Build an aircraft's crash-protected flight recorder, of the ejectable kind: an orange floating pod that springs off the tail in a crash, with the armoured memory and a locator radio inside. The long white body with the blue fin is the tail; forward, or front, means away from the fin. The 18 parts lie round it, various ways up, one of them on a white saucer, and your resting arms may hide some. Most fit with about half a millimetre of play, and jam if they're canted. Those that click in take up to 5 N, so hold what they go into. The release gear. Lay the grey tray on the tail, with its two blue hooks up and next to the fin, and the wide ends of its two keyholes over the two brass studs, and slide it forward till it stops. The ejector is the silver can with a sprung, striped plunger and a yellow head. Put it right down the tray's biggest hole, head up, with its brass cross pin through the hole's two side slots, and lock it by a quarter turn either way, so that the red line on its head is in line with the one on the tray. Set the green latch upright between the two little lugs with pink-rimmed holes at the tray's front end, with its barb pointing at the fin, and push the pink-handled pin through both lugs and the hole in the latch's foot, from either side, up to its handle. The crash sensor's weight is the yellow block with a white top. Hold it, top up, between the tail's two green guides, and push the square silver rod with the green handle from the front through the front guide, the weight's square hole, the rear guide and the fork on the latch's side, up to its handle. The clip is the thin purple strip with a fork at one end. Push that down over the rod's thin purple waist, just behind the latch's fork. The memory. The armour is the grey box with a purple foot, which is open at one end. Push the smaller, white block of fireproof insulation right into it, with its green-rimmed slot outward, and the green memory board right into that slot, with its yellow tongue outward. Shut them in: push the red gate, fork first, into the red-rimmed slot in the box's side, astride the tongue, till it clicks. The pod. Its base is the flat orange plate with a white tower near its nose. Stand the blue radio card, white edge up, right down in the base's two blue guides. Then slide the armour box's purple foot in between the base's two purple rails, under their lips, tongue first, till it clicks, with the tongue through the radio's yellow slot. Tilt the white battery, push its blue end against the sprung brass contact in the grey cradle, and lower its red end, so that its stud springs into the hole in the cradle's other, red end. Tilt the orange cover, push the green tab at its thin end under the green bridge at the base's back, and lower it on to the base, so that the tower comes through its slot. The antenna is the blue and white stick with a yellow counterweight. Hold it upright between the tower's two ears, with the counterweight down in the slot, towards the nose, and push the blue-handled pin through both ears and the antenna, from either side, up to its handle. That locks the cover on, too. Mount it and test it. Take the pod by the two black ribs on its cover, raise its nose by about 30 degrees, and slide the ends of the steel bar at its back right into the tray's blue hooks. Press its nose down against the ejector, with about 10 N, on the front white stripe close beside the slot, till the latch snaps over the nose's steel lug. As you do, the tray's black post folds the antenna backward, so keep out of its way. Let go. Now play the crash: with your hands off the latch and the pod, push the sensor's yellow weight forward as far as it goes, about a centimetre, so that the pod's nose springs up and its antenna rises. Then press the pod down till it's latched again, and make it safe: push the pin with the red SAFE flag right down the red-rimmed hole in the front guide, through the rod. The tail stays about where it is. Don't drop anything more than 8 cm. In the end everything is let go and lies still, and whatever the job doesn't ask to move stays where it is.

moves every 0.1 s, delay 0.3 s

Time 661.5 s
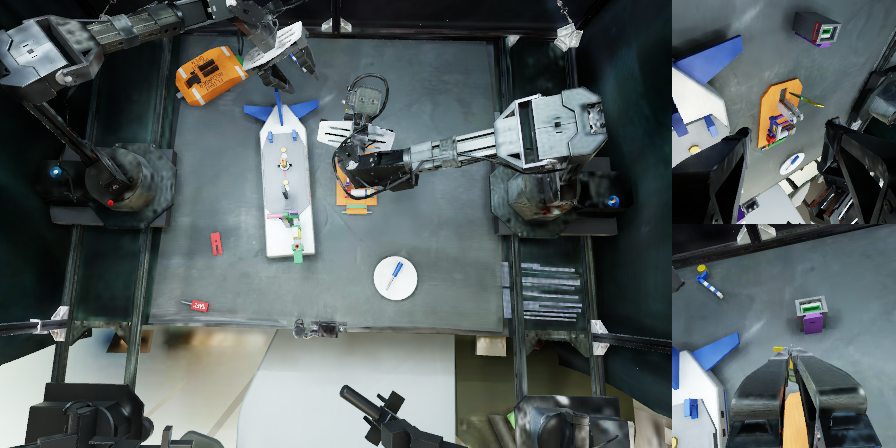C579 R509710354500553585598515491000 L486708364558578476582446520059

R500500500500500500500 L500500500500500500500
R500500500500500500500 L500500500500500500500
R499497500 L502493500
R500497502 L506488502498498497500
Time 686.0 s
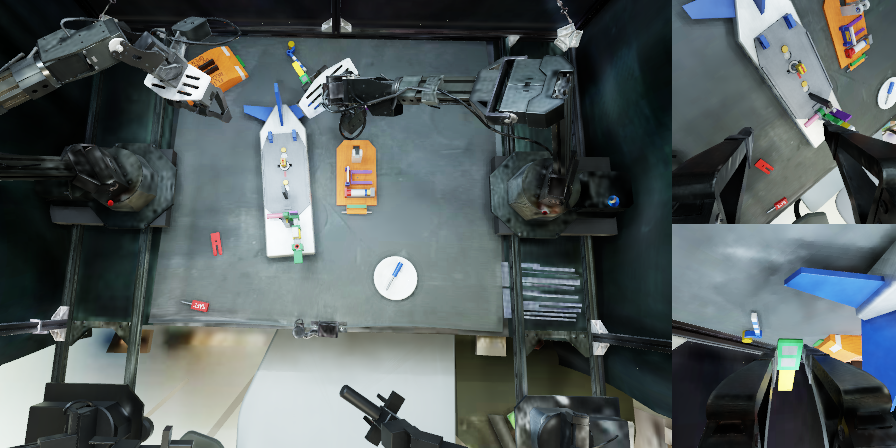C579 R481727376456576547429503430019 L443688337541591490583458464054

R499505500 L517505532479467497491
R500506500 L516505532479468497494
R500506500 L515505532479468496491
R500506500 L514505533478468496494
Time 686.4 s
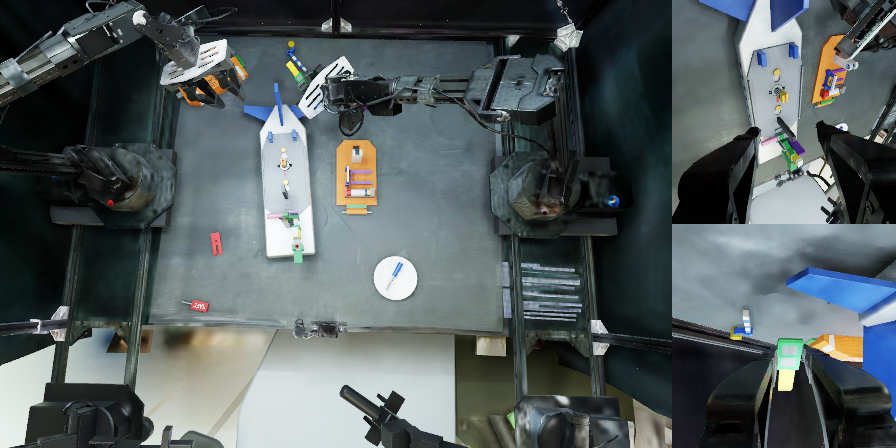C579 R479729377452574547433504426019 L450693347546587483589456513043

R500506500 L513504532477468496491
R500506500 L513504532477469496493
R500506500 L511504531477469496493
R500506500 L510504531477469496500
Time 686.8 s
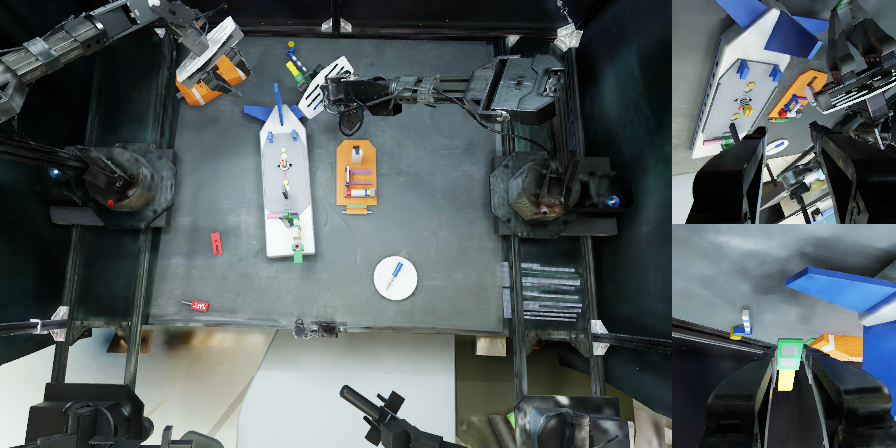C579 R479729377452574547433504426019 L455698357554581479574466558032

R500505500 L509503531477469496500
R500502501 L508503530476470496500
L507502528475470496500
L506502527475470496500
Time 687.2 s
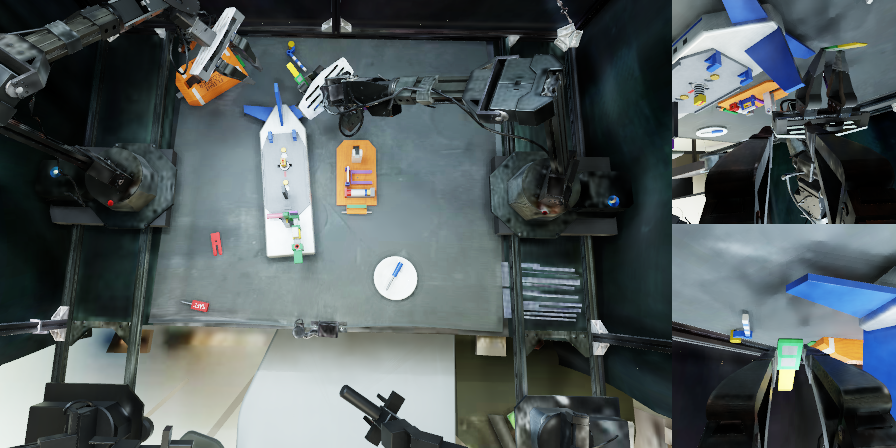C579 R479730377453574547433504426019 L459703367563574477545489589024

L505502526474471496500
L504504524474471495500
L505503521473472495500
L504504519472472496500
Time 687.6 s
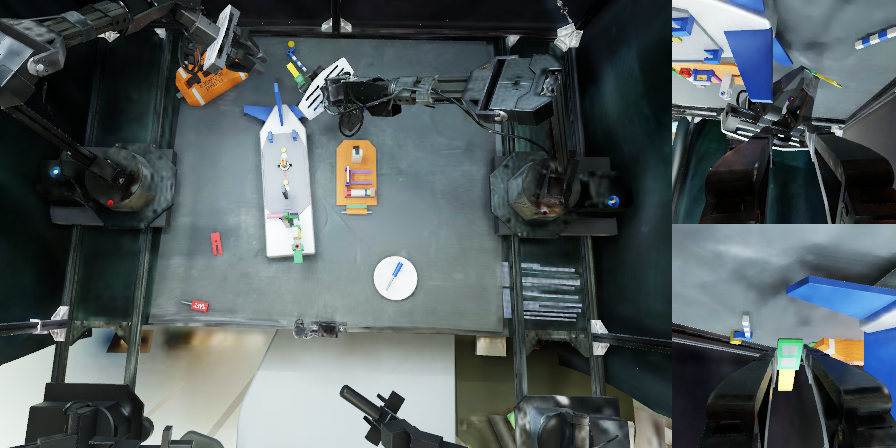C579 R479730377453574547433504426019 L461708375572566479510520597024

L504505515471473496500
L505505513471473496500
L505505510472475496500
L505503508473477496500
